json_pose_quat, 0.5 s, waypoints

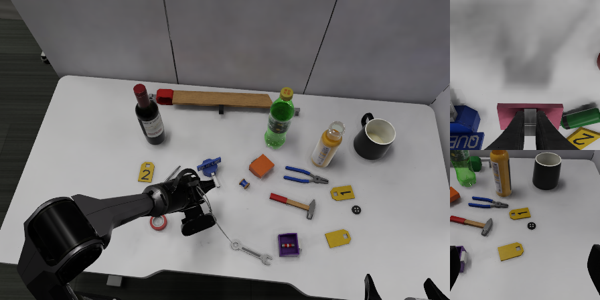R 115 -312 246, 88 3 -48, 4 -100 1, 99. L 301 132 68, 30 16 -94, -47 88 0, 9. Camera -4 -7 938, 46 5 -89, 12 -99 0
{"right": {"position": [0.115, -0.312, 0.246], "rotation": [0.006, -0.861, -0.020, -0.509], "gripper": 0.099}, "left": {"position": [0.301, 0.132, 0.068], "rotation": [0.169, -0.237, 0.956, 0.040], "gripper": 0.009}}

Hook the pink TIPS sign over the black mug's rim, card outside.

{"right": {"position": [0.171, -0.275, 0.296], "rotation": [0.196, -0.868, 0.182, -0.418], "gripper": 0.086}, "left": {"position": [0.332, 0.045, 0.118], "rotation": [0.197, -0.317, 0.910, -0.183], "gripper": 0.000}}
